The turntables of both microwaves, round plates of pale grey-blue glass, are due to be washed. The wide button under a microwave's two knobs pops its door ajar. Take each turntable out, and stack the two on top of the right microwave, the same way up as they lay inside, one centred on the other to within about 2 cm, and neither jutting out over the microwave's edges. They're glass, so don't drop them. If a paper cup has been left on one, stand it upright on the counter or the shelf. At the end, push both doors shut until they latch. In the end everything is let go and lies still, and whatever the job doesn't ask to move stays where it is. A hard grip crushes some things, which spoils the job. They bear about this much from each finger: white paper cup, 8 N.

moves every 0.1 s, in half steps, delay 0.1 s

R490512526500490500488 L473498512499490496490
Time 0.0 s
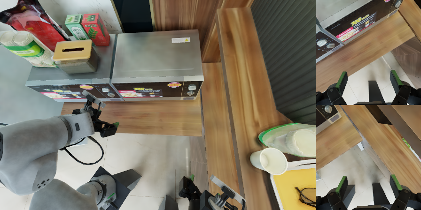C570 R527641228526589538582501442085e461594094 L439640287527588540584499446085e370595153

R479522553502480499488 L447496523496482493490
R470534577502470499491 L421494533497472490493
R472530567501474502500 L432492527498476491500
R470534574500472503487 L430490529498476491491
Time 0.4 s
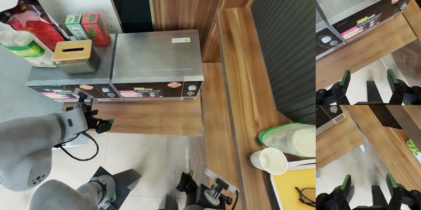C570 R524644234523588541587501450073e465590096 L430640291527587541589494454075e372595152

R469532579501470502487 L427486531498474491491
R464534589503466503491 L417484537498470491491
R473526571503472503500 L433484532499476493500
R471526575501472504488 L430484534499474493491
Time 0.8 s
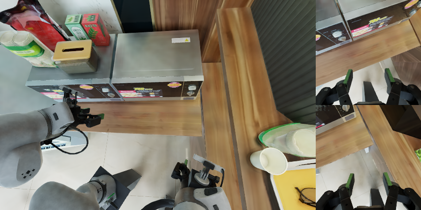C570 R520649244518587545592500462061e472584102 L420639294526587543593489465066e376595151

R472524582503470503488 L425484538498472491491
R467526592503466503489 L413484545497468490493
R474522576500472503500 L431486539498474494500
R475524580500472503488 L428488541496474495490
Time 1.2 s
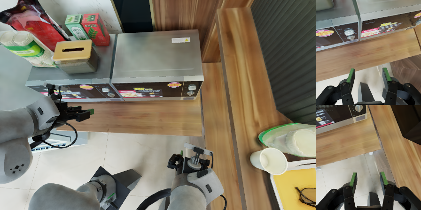C570 R516654253512587548597500475049e478578110 L410638298526586545596484477057e379594150

R474524586503470503488 L425488544495470494490
R469528595503466503491 L413486548495468491491
R475522577503474503500 L428488541496474495500
R476526582501472502488 L426488542495474494491
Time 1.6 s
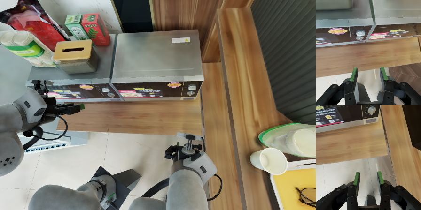C570 R511658263505587550599501488036e485573120 L399638302524585547597479489047e381591153

R473526587501470502488 L422486543495470494491
R469528598503466500491 L410486548495468491493
R478522580503474500500 L428488541496474495500
R475526583503474500489 L425488541495474494490
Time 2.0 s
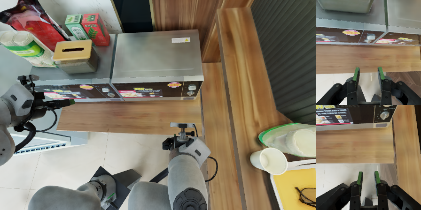C570 R507662273499586551600501502024e490570132 L389637307522585548597475502038e383587156

R472528585503472500489 L422486543496470493490
R465532593504470502492 L410484548495468491493
R473524577503476500500 L428488541496474493500
R468528578504478499492 L426488542496474493491
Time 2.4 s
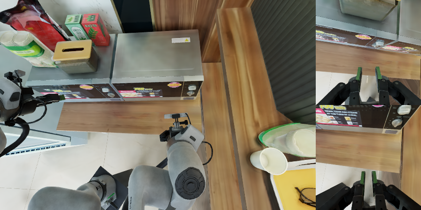C570 R502667282491586550599501514013e493569143 L378636311519585549595471514028e385583161

R460530577504478499492 L423486545495472491491
R451532582507476499495 L413484548495468488491
R462524567506482501500 L431486541497474490500
R458528565507484499496 L429486543497474490491
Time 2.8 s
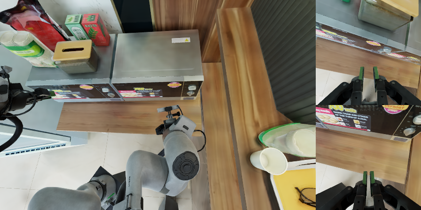C570 R495671291486585550597502524005e493569154 L367635315516585550591468526018e385580167

R451530563507486499500 L426486545495470488491
R438534564507484499500 L414484550497468487493
R452526552506488498500 L431486541497474490500
R445526550506492498500 L427486544497474490490
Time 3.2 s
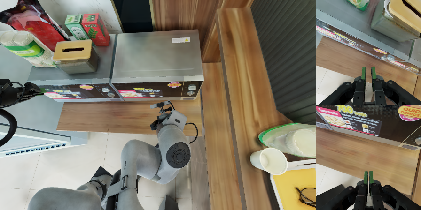C570 R487676297482584551595501531001e491570162 L357635319514585550585464538009e385576174

R437528546507494499500 L424486547497470490490
R423530548508494501499 L413484551497468487491
R439524539508494501499 L431486541497474490500
R438526538507494499499 L454488532498482494500
